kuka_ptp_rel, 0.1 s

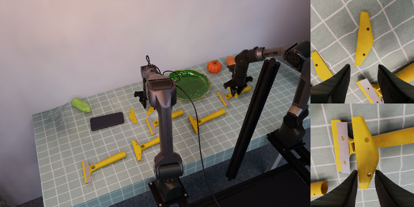R joints 15 100 -56 -5 50 26, 293 -228 69, 2 -6 -100, -12 -99 6, 24. L joints -13 121 -86 -5 57 24, 399 190 53, 3 -3 -100, -59 -81 0, 39. Camera -459 557 1016, 64 -29 -71, -42 -91 0

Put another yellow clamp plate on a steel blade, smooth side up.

R: PTP_REL {A1 0.67, A2 -0.33, A3 0.60, A4 -0.36, A5 -0.16, A6 1.17}
R: GRIP(19.9)
L: PTP_REL {A1 0.23, A2 0.63, A3 -0.67, A4 0.06, A5 0.29, A6 0.99}
L: GRIP(39.9)
